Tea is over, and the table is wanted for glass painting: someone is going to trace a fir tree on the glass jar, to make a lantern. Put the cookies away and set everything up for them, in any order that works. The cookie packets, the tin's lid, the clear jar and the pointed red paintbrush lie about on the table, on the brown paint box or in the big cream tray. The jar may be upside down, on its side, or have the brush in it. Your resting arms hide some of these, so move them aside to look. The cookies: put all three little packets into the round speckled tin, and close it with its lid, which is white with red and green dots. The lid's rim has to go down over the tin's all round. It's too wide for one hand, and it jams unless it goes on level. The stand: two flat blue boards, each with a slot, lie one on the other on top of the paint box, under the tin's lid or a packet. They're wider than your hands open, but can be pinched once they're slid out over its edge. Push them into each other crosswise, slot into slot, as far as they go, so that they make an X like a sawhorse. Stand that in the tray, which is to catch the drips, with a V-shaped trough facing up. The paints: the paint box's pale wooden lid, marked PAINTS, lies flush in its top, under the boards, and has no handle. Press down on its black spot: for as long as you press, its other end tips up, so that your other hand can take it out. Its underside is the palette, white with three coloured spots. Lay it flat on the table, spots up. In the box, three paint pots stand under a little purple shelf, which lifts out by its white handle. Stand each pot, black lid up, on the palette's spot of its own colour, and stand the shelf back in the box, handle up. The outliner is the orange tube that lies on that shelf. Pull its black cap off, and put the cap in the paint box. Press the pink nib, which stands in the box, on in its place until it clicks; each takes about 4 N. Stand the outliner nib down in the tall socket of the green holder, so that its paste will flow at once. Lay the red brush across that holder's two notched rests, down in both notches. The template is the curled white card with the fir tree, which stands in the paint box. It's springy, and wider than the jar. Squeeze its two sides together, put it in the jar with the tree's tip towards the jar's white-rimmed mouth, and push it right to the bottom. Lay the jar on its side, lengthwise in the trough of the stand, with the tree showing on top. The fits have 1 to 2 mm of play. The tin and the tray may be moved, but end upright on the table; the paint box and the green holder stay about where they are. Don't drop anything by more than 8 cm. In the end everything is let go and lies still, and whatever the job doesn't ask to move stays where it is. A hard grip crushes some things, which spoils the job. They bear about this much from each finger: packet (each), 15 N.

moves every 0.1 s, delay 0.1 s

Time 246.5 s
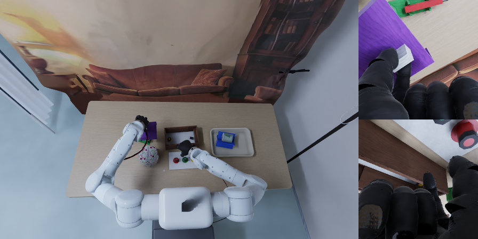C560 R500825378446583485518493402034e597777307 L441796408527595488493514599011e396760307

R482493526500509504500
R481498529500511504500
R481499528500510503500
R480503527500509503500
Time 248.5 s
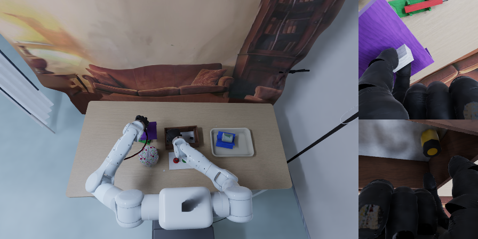C560 R480830405433574507482493402034e564784316 L441796408527595488493514599011e396760307

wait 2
R499510501
R499521502
R501527499
R501526498
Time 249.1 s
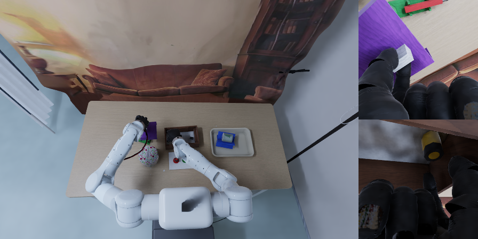C560 R479836406433574507482494402034e562784315 L441796408527595488493514599011e396760307

R500519498
R501513498
R500506498499500500475
R500503499500500500475
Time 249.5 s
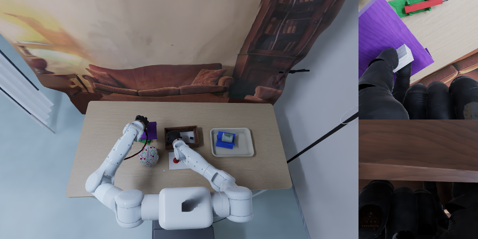C560 R480841406433574507482493402025e560785314 L441796408527595488493514599011e396760307

R499502499500500500490
R500502499500500500490
R500502498499500500490
R500492498
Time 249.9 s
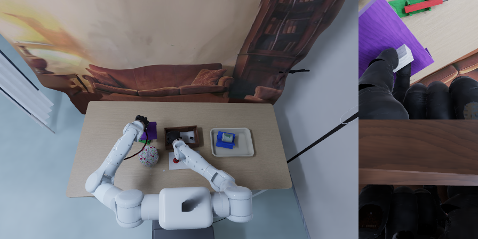C560 R479841406433574507482494402025e561785315 L441796408527595488493514599011e396760307

R500481498
R500474501
R499472502
R499482502
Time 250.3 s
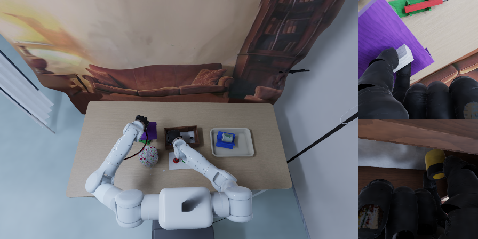C560 R480833405433574506482492402025e563784315 L441796408527595488493514599011e396760307

R499492502
hold
hold
R503485499
R504471497501499500490
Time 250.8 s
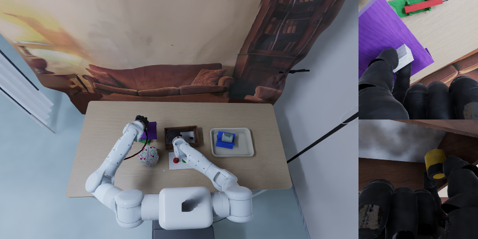C560 R480829405433574506482492402025e567783316 L441796408527595488493514599011e396760307

R511469491502495500490
R520476483501493500490
R522484482500493500490
R521487479500493501490
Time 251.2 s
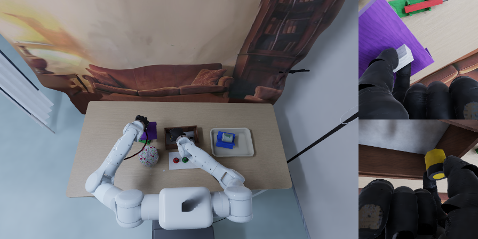C560 R487820400433575502490493401025e577782314 L441796408527595488493514599011e396760307

R524489477500492501490
R525491477500492500490
R526494477500492500490
R526497476500492500490
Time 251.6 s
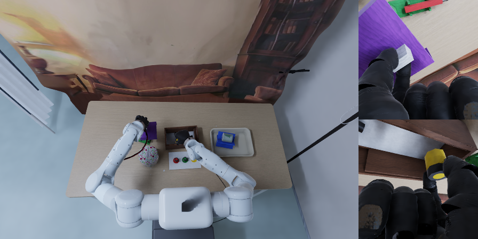C560 R497817391433574494502493400025e591780309 L441796408527595488493514599011e396760307

R527499476500493500490
R526504476500492501490
R526509477500492500490
R525510479500493500490
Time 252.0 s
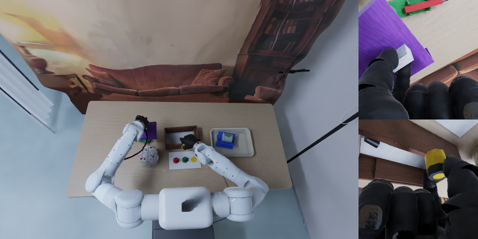C560 R508818382435574486513493401025e603775301 L441796408527595488493514599011e396760307

R522514480500493500490
R522521481500492500490
R521524482499493500490
R521527484499494499490
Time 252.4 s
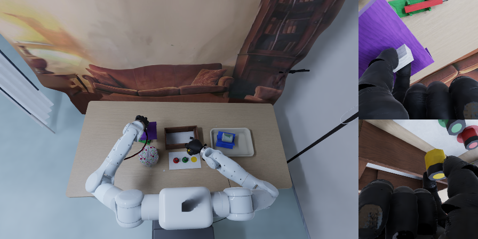C560 R517825375436574479524494403025e611770296 L441796408527595488493514599011e396760307

R519528484499493500490
R518528485499493500490
R514527490499496499490
R508526494
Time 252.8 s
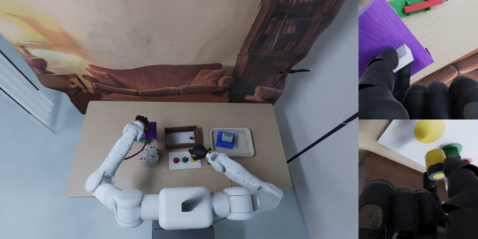C560 R524835370439574474533494406025e614768293 L441796408527595488493514599011e396760307

R503521496
R501516497
R500508498500499500515
R499503498500499500515
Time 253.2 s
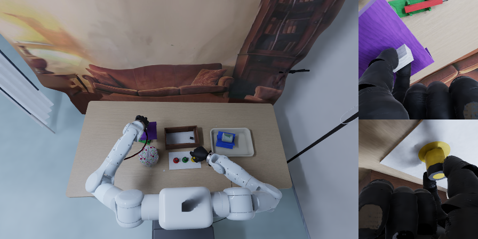C560 R525841369439574473533493406025e613769293 L441796408527595488493514599011e396760307

R499501499500500500507
hold
hold
hold
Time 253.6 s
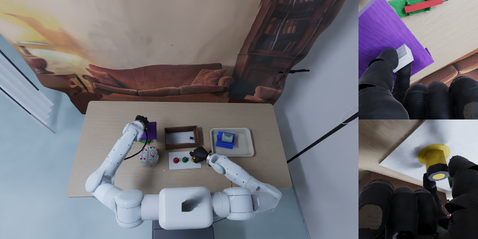C560 R524841369439575473533493406033e613768292 L441796408527595488493514599011e396760307

hold
R500492499
R500483500
R500478501
R500477501
R500485501
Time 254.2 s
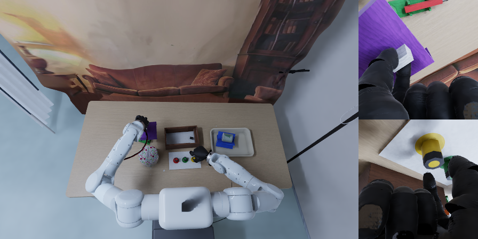C560 R524834368439574473533493406033e615767292 L441796408527595488493514599011e396760307

R500494502
R501499501
R501499501
R501499501
hold
Re498503497
Re498503497
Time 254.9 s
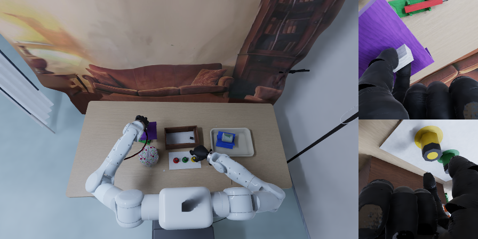C560 R525833369439575473533493406033e616766292 L441796408527595488493514599011e396760307

hold
hold
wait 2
R496490501499503497500 L514503500
R492480503499506493500 L529507500
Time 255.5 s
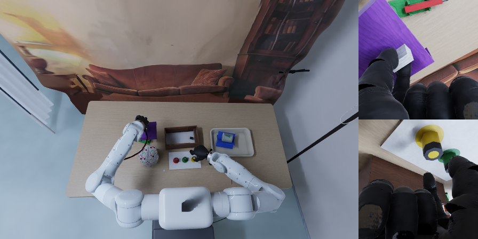C560 R525832368441576473531491405033e615767292 L442797408527596489492514599011e397761308

R487472504501507492500 L539510499
R491481503501504496500 L524505500
R493479502499504497505 L523505500
R497475505496508495505 L528507501
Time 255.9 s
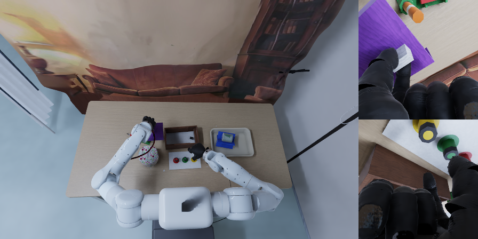C560 R522825369446581477521487403035e614767294 L453799408527596489492514599011e403764312

R492465507497508496500 L538510499
R495478505499505498500 L523506500
R499477505498505500500 L523506500
R505473505495508500500 L529508501
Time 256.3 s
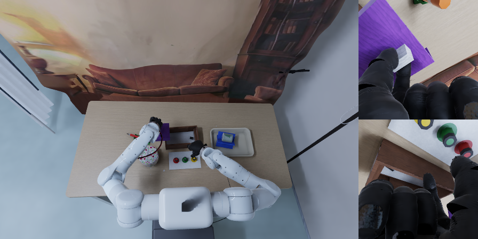C560 R521815370447582478511481403037e612768298 L464803409527596489492514599011e409766316

R504464508495509501500 L538510499
R502478505497505501500 L522506499
R507479504498504504506 L522506500
R516475502495505506506 L529508501
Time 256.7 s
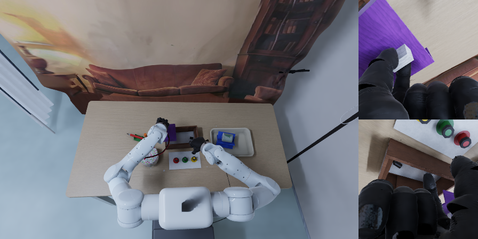C560 R522805371443579477504474403040e613766300 L475806409527596489493514599011e416769320

R521471504495506506500 L537509499
R527478501498503508500 L525513499
R534486498501499510500 L514516500e515509499
R535492497502498509500 L508517500e512509497
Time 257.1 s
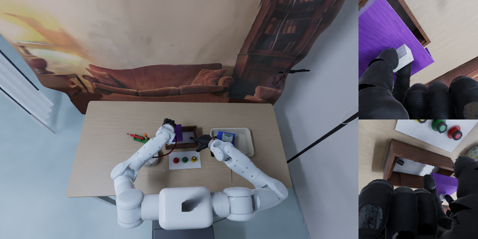C560 R532795371433570475506471404043e620758294 L486810409527596489493514599011e423771322

R536500496504496506500 L506510499
R538507495506494504500 L502503500
R537511495505494503500e515462479
R536514496505493501500e510468486
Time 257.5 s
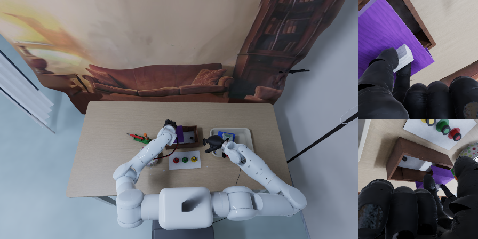C560 R545795370429566474517480404043e628743283 L487813409527595488493514599011e425772321

R537516498506493499500
R535516498505494498500
R522511499503497498500
R518508501503498498500
